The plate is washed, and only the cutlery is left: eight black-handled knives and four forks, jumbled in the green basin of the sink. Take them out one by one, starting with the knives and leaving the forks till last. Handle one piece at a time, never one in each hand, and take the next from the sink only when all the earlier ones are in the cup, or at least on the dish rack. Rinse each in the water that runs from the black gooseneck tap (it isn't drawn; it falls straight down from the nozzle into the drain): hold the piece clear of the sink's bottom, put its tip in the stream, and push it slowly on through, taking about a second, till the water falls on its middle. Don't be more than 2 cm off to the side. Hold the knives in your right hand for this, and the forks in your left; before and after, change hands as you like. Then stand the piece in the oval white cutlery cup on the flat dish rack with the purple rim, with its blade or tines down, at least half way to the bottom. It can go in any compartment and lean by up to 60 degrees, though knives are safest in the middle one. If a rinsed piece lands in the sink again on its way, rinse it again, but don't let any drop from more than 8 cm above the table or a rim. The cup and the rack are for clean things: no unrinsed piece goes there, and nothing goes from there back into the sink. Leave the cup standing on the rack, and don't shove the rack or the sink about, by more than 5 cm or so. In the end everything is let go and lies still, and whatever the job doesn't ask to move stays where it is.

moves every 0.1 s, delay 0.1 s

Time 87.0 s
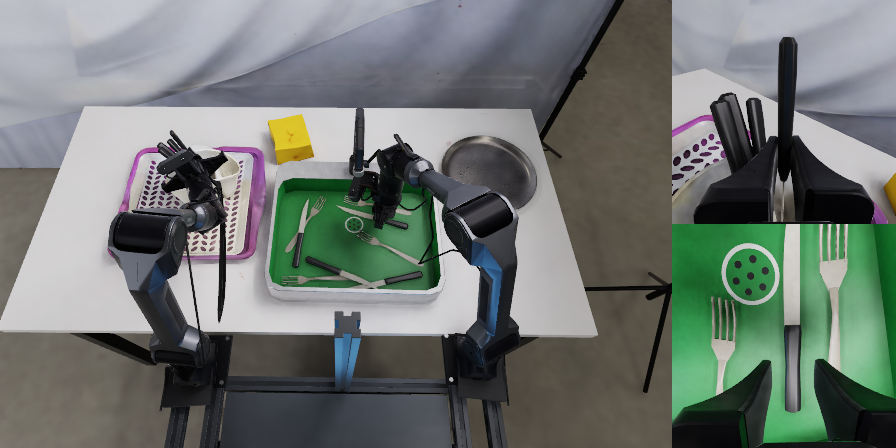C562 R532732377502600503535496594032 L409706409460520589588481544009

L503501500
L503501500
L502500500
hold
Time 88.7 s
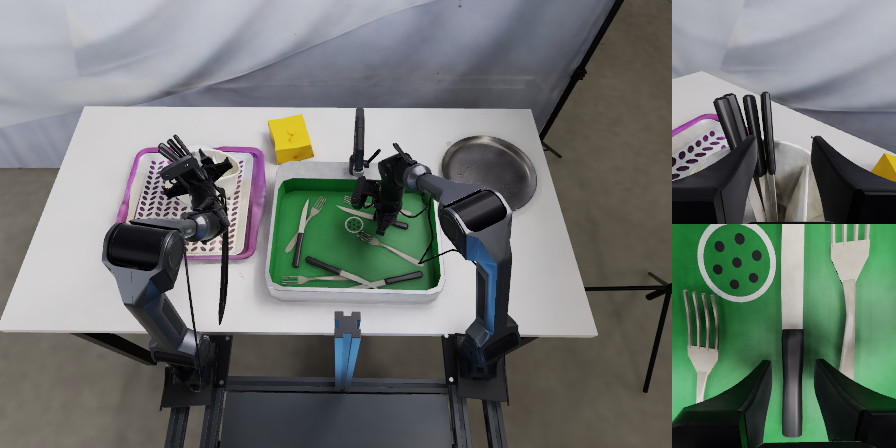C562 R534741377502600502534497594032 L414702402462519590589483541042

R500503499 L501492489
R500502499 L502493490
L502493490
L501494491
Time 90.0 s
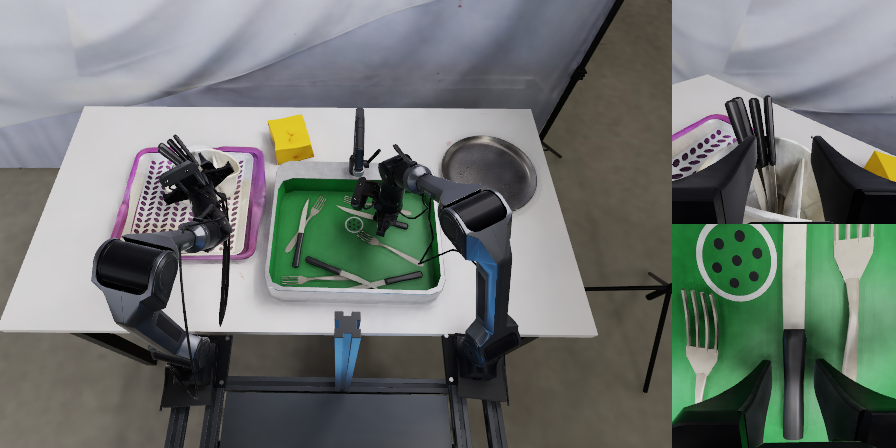C562 R534742377502600503534497594032 L416698396461518590589483542042

hold
hold
hold
hold
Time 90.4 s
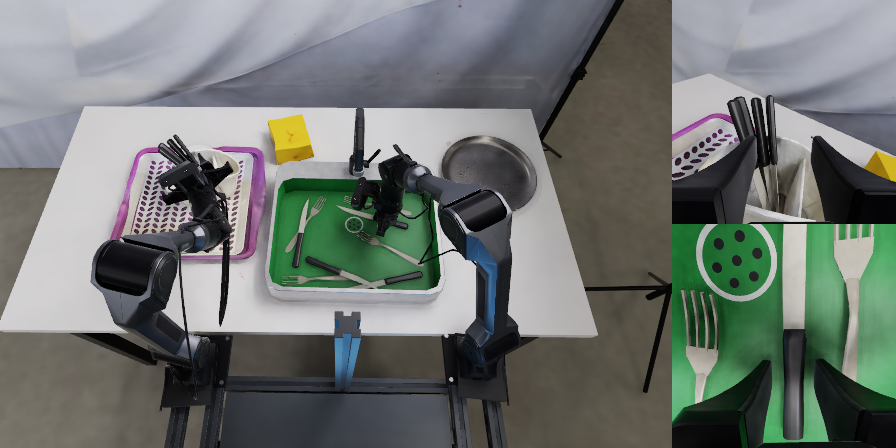C562 R534742377502600503534497594032 L415698396461519590589482543042

R500500500500500500468
R500500500500500500468
R500500500500500500483
R500500500500500500485
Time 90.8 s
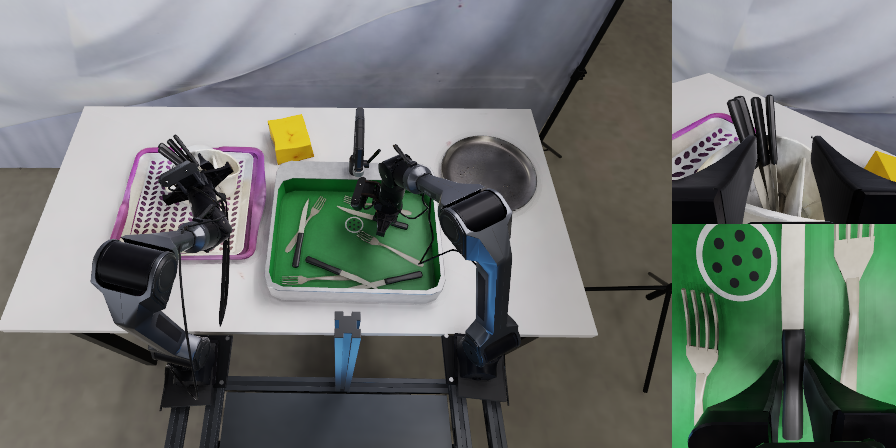C562 R534742377502600502534497594016 L415698396461519590589482542042

R500500500500500500485
R500500500500500500485
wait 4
R500492500
R500485500
R501472500
R500459501501499500490
R503455508507497500490
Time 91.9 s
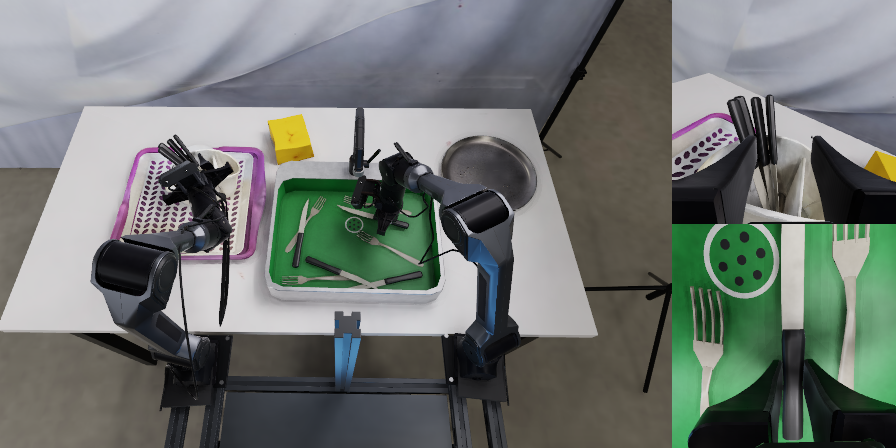C562 R534738376502600502534497594016 L415698396461519590589482542042

R506456514513494499490
R510466521518491498490
R513474524521489496490
R513482526523487496490
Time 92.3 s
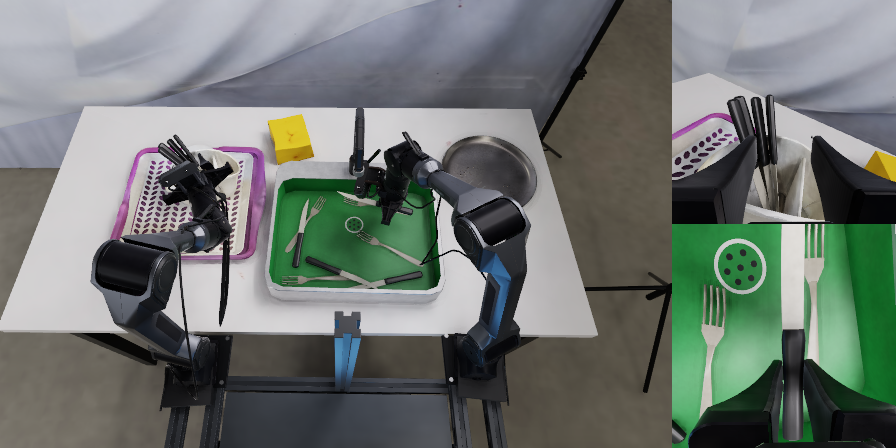C562 R536726380502599514529486595016 L415698396461519590589482542042

R513485527523487496490
R511486527523486496490
R511486527523485496490
R511486527522484496490
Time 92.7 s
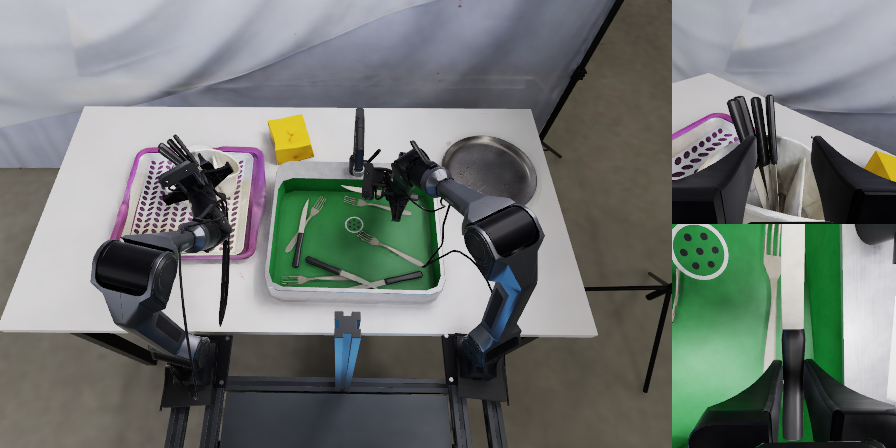C562 R539724388501593536515464592015 L415698396461519590589482543042

R510486526522484495490
R509486525521483496490
R508485524521483496490
R506485522521482497490
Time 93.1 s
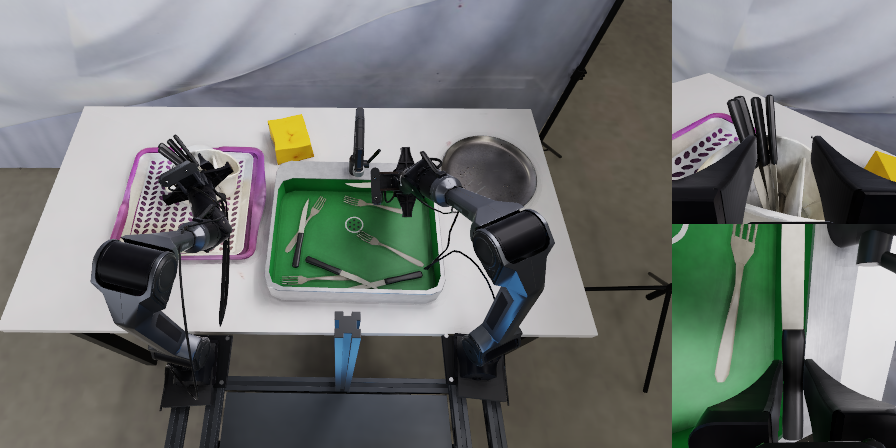C562 R543722396496582557496443582015 L415698396461519590589482543042

R505485521520481498490
R503484520520481500490
R502483519519481501490
R501482515519480502490
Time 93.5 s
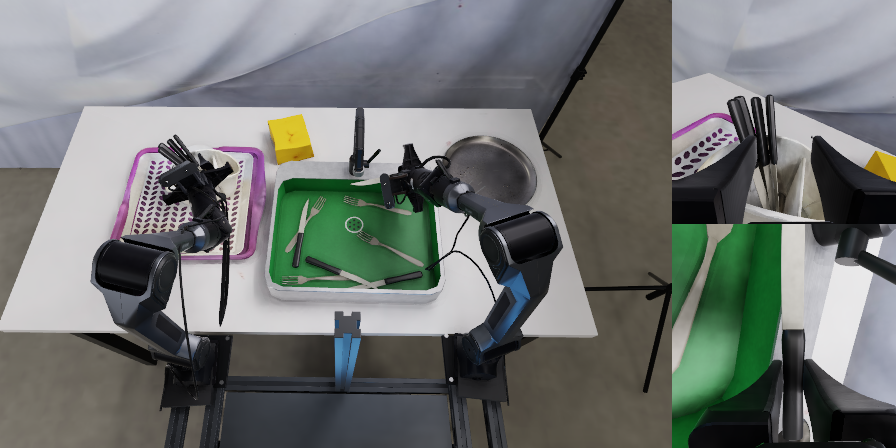C562 R545721402485571568483430569015 L415698396461519590589482543042

R500482513518479503490
R498482509516479506490
R497483506515479507490
R495485501513479509490
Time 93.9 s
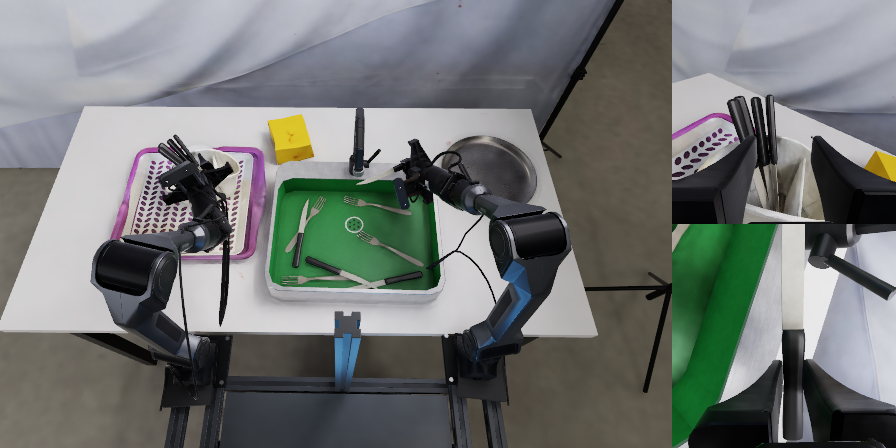C562 R546715407464554576472416547015 L415698396461519590589482543042

R494486497511479510490
R488485491511479510490
R483484487510480511490
R486488490507486508490
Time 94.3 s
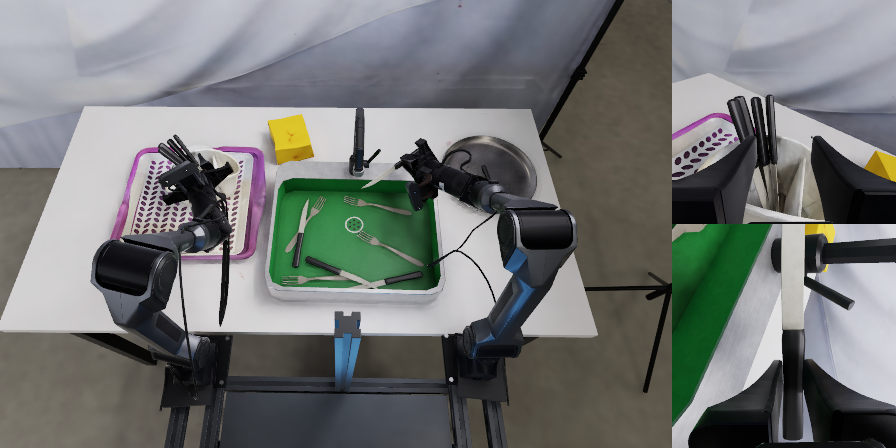C562 R544711406445542572473409533015 L415698396461519590589482543042

R491493494504492504490
R496498497501496501490
hold
hold
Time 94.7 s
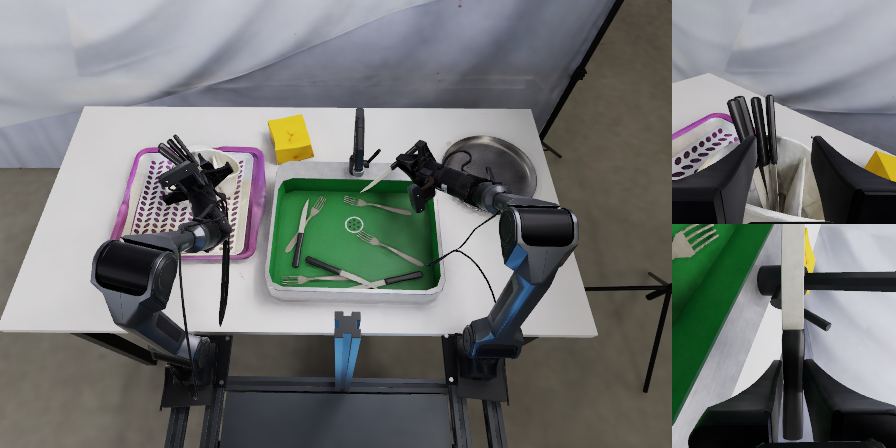C562 R541709405437536568475407526015 L415698396461519590589482543042

hold
hold
hold
hold
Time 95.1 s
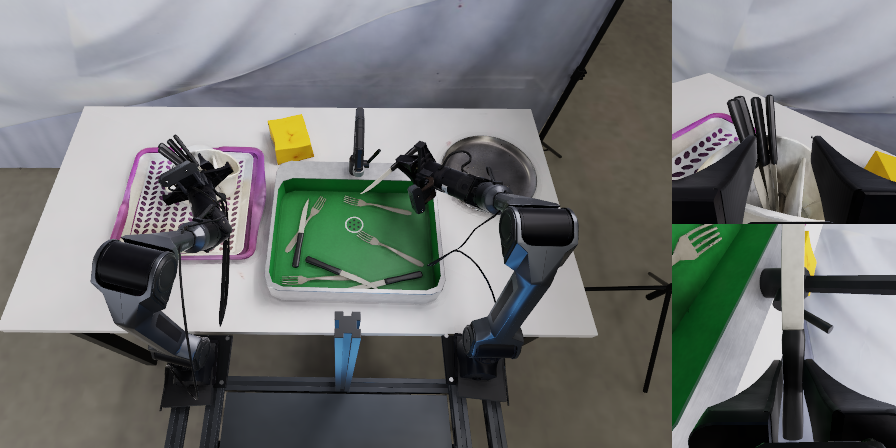C562 R541709404436536568475407527015 L415698396461519590589482543042

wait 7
R497500497
R493500493
R487500487
R482500483
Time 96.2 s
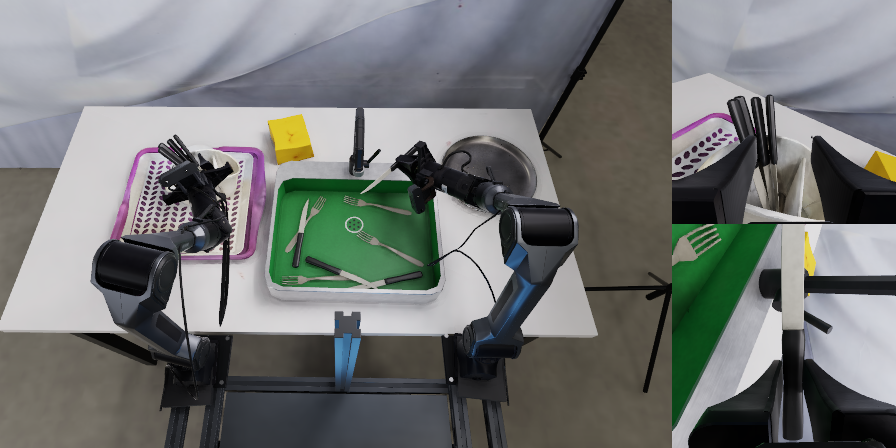C562 R540710404436536567476407527015 L415698396461519590589482543042

R480499481 L505499500498503498500
R480500481 L510499501497505496500
R481500480 L519499501495509493500
R482500480 L526498502494512492500
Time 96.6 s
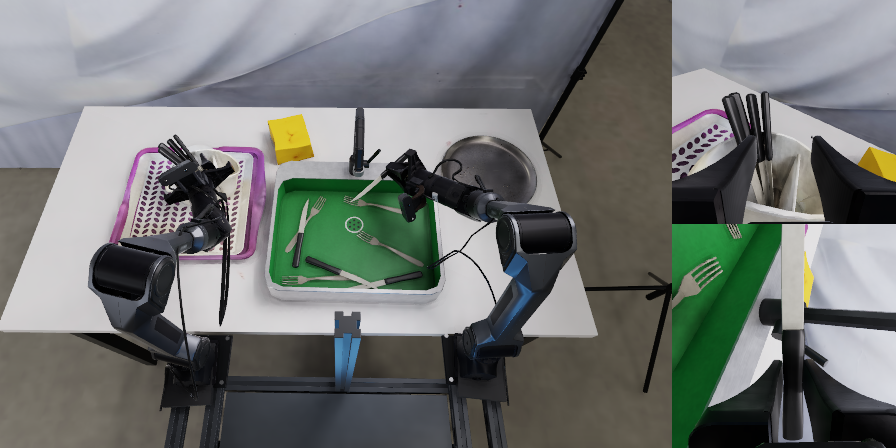C562 R533709398435535567476406526015 L417698396464522591589480540042

R482500480 L530497501493515492500
R482501480 L532496500493516492500
R482501480 L533496499492516493500
R482501480 L533496498492515493500
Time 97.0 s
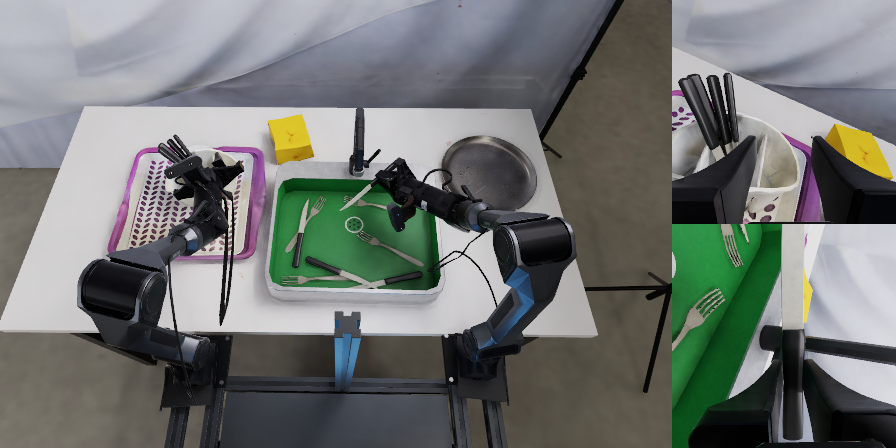C562 R526709391435535567476406526015 L429697396484533593593473525042

R483501480 L531496496492515494500
R483501480500502499490 L531495494491516495500
R483502480 L531495492491516496500
R483502479 L530494491490516497500
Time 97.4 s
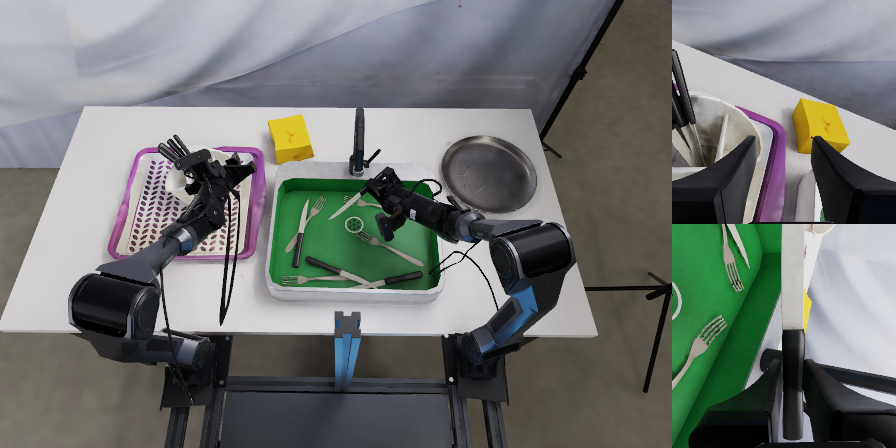C562 R520709386435535567476406526015 L439695394501541591594469513042

R479500479503496496490 L529495489490515498500
R474498478507491492490 L528494488490515499500
R472497480511487489490 L527494486490516500500
R472496481513485487490 L527494485490516502500
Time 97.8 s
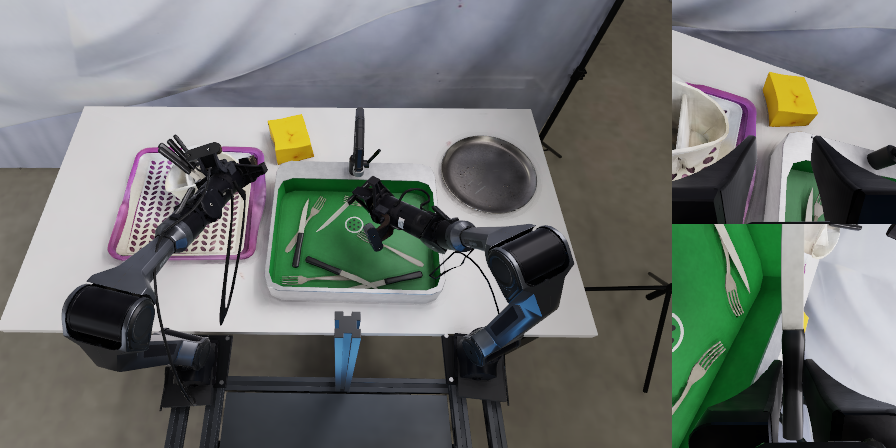C562 R511708379431534564469406518015 L451693390520551583594465499042

R472494484515484487490 L526493483489516503500
R471492485516484487490 L524493482489515503500
R470492485517483488490 L524493480489515503500
R470494485517483487490 L524494479489515503500
